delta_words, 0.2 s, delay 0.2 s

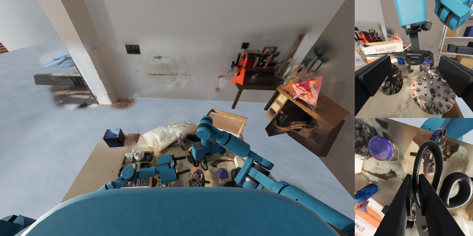R 163 671 317, 11 98 -17, -94 5 -33, 9. L 45 658 293, 97 3 24, 24 0 -97, 71. Base. Camera 861, 0 70 72, 100 0 0

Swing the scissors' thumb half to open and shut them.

R right 0 close 9 L left 6 up 3 near 1 tipaway 0 open 1 B500500500
